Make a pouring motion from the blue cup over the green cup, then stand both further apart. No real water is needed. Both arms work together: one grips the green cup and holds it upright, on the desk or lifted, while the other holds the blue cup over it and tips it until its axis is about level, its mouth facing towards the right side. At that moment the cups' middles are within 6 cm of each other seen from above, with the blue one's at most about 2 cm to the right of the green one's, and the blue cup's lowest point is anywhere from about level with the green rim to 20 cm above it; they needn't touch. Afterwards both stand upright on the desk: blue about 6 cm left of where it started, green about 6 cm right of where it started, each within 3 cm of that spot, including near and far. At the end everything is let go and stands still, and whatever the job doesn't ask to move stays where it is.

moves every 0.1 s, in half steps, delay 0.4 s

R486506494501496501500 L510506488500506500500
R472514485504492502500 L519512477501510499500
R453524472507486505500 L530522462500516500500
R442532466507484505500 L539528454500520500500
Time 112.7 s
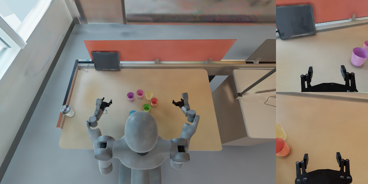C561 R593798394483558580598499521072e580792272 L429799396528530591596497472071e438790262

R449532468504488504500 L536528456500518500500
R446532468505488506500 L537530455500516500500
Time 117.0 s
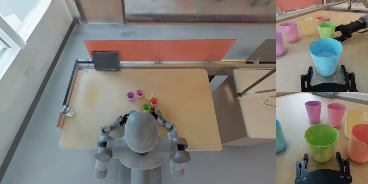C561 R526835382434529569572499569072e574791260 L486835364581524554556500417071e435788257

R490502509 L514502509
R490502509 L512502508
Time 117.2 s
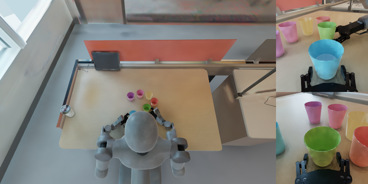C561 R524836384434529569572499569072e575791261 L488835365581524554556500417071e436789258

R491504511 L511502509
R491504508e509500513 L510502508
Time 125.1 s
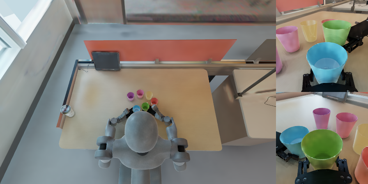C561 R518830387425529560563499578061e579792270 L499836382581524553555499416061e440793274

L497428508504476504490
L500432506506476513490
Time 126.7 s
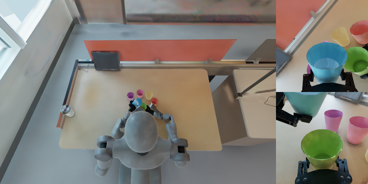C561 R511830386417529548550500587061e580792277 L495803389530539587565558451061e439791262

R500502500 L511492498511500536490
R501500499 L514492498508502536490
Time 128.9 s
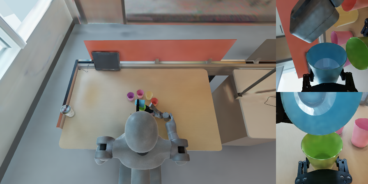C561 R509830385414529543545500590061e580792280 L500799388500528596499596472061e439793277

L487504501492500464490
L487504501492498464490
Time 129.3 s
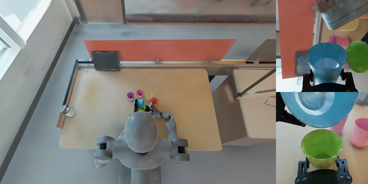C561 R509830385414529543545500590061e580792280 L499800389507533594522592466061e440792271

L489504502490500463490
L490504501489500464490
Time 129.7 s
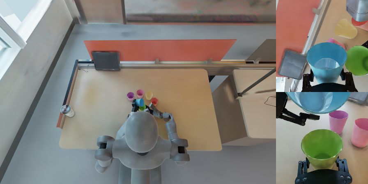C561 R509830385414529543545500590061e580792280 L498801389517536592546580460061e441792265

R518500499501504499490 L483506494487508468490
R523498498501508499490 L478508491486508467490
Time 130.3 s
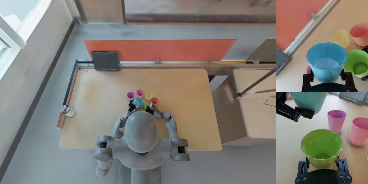C561 R511830385415529544546499589061e581791278 L495802388536538585569550448061e441790260

R541502495500514500490 L459532478489514470490
R541502495500514500490 L459536475489516470490
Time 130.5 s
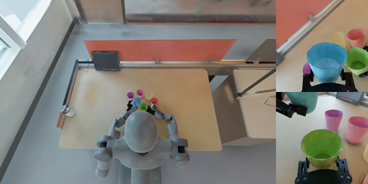C561 R514830385417528547549499587061e582791276 L493802387544537582573538443061e439790258

R543502491499514501490 L459548470488518473490
R548504494500514500490 L459556470491518476490
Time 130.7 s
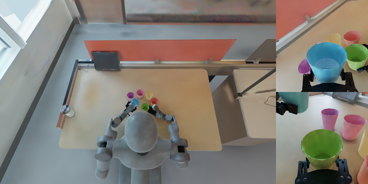C561 R518829385419529551553499585061e583791273 L490803385553535577573526438061e438789257

R533506494499510499490 L473542479494512484490
R527508497499510499490 L478544482496512493490
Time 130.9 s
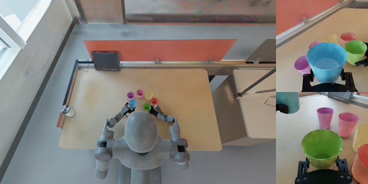C561 R523829384421529555557499582061e583790270 L487806382562531572572515432061e436788256

R530512497500512500490 L483552475499516496490
R531514496500510500490 L478556476499514499490
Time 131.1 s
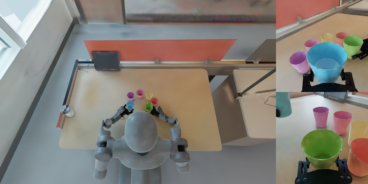C561 R527829384424528559561499579061e584790267 L483811379570527567568506427061e433788256

R517516495499508501490 L485548481499510499490
R509518498499508501490 L491544484499506499490
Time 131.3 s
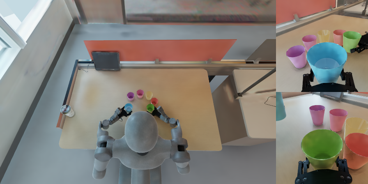C561 R530830383426529561564499577061e584790265 L480815377574525563565501424061e431787257

R504518499499506501490 L495540486499504499490
R503516500 L498532489500504500490
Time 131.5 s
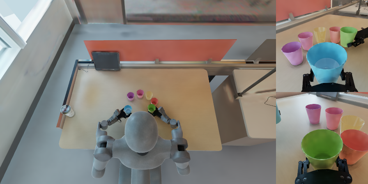C561 R534831383429529564567498575061e584789263 L479821374577524559561500420061e430787259

R503514500500504500490 L499524490
R501508501 L500514494
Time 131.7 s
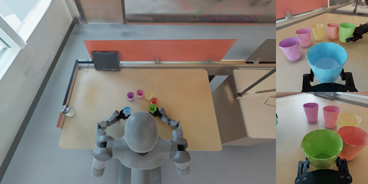C561 R535832383430529566569499573061e584789262 L477825372579524557558500419061e429787260

R500506500 L500512494
R500506500 L503512494
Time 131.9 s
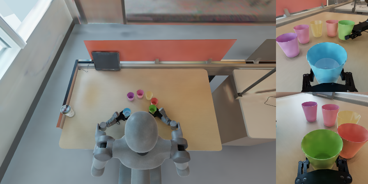C561 R536834383431529567570499572061e583789262 L476829371580524556557499418061e429787261

R500506500499502499490 L502514493
R499506501 L503512494
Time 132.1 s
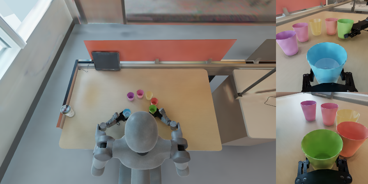C561 R536835383432528568571499571061e583789262 L476831370580524555557500418061e429788261

R497506500 L503512494
R499506501500502500490 L503512494
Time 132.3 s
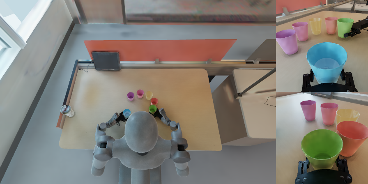C561 R536835383432528568571499571061e583789262 L476833370580524555557500418061e429788261

R500506500 L502508496
R499504499 L503502497
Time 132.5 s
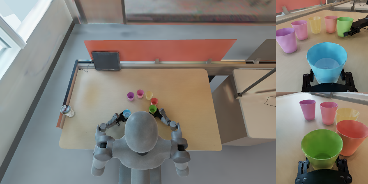C561 R536836383433529568571499570061e582789262 L476834369580524555557500418061e429788262

R499504499
hold
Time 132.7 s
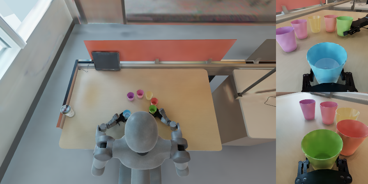C561 R536836383433529569571499570061e582789261 L476835369580524555557500418061e429788262

hold
hold
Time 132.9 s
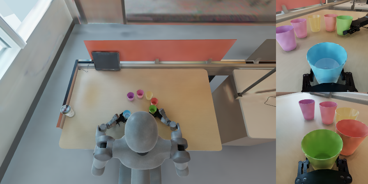C561 R536836383433529569572499570061e582789261 L476836369580524555557500418061e429788262

hold
hold
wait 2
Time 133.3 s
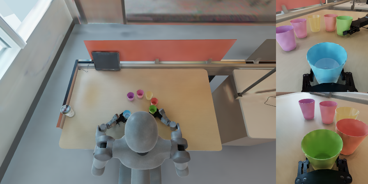C561 R536836383434529569572499569061e582789261 L476836369580524555557500418061e429788262

R499500501500500500514 L500500500500502500514
R499500501500500500511 L500500500500502500511
R499500499500500500510 L499500501500500500510
hold
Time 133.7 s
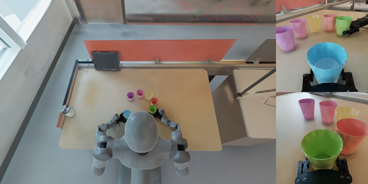C561 R536837383434529569572499569061e582789261 L476836369580524555556500417061e429788262

hold
hold
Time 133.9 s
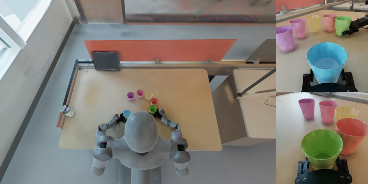C561 R536837383434529569572499569064e582789261 L476836369581524554556500417064e429788262

hold
R515496484 L481498488
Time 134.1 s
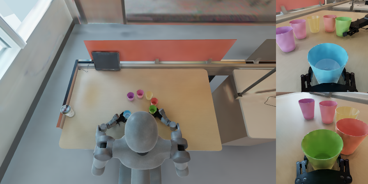C561 R536837383434529569572499569070e582789261 L476835369581524554556500417070e429788262

R531492469 L463492474
R544484460 L452484468
R541480459 L455478468
R537482463 L462480473
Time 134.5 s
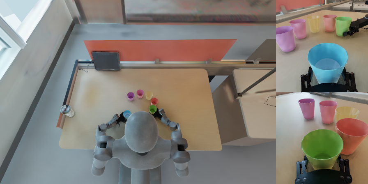C561 R536836382434529569572499569070e582789261 L476835368581524554556499417070e429788262

R530486470 L471484477
R518492484 L484492488e476484489
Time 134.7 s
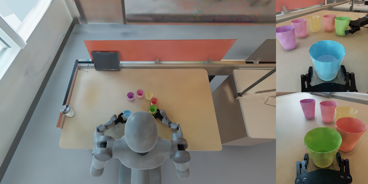C561 R539835379434529569572499569070e584788258 L472834366581524554556499417070e427786260

R521478481 L478478485e468476483
R530460473 L470462476
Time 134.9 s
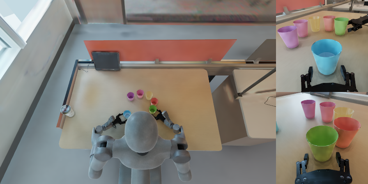C561 R543833375434529569572499569070e586786254 L467832363581524554556499417070e425785257

R524474478 L478474482
R509494489 L493492493
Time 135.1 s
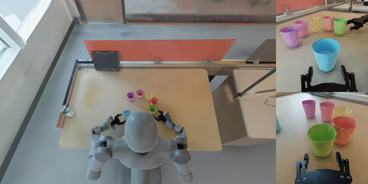C561 R545832373434529569572499569070e587785251 L465831361580524555556499417070e423783255

hold
hold
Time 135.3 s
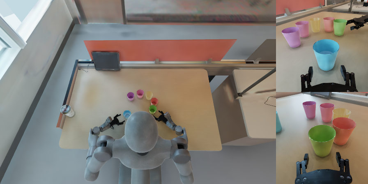C561 R547829371434528569572499569070e588784249 L462828359581523554556499417070e420781254

hold
hold
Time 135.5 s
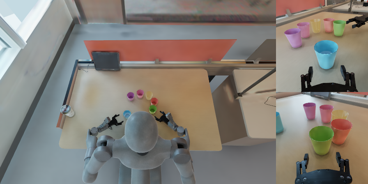C561 R549827369434529569572499569070e589782247 L460826358580524554556500417070e418779252

hold
hold
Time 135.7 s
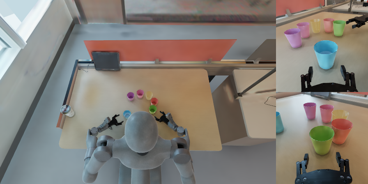C561 R549827369434529569572499569070e589782247 L460826358580524554556500417070e418779252

hold
hold
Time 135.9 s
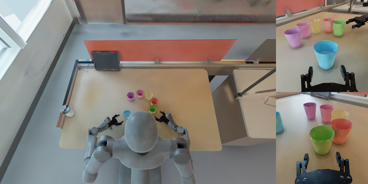C561 R549827369434529569572499569070e589782247 L460826358580524554556500417070e418779252

hold
hold
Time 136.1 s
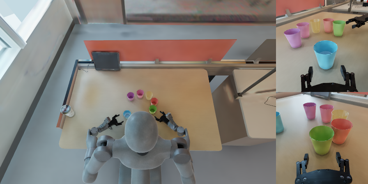C561 R549827369434529569572499569070e589782247 L460826358581524554556500417070e418779252

hold
hold
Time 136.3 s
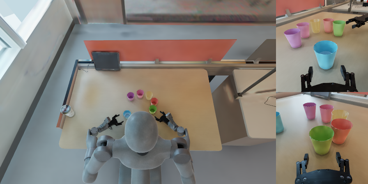C561 R549827369434529569572499569070e589782247 L460826358581524554556500417070e418779252

hold
hold
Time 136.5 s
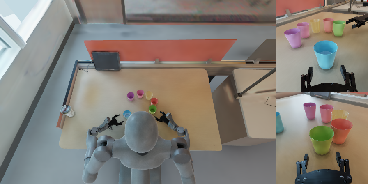C561 R549827369434529569572499569070e589782247 L460826358581524554556500417070e418779252

done
